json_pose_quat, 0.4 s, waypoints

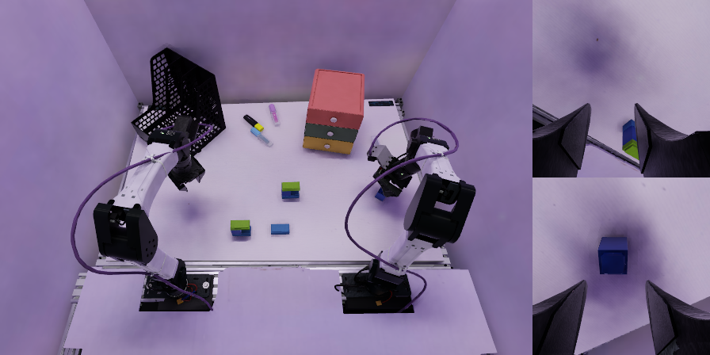R 303 -388 70, 20 27 -94, 80 -60 -1, 59. L 285 268 149, 23 22 -95, 67 -74 -1, 44. Camera -185 8 952, 52 2 -86, 0 -100 -2
{"right": {"position": [0.303, -0.388, 0.070], "rotation": [0.079, -0.883, -0.439, -0.150], "gripper": 0.059}, "left": {"position": [0.285, 0.268, 0.149], "rotation": [0.063, -0.922, -0.352, -0.149], "gripper": 0.044}}

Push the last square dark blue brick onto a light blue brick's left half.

{"right": {"position": [0.306, -0.381, 0.045], "rotation": [0.080, -0.881, -0.442, -0.149]}, "left": {"rotation": [0.063, -0.922, -0.351, -0.148]}}
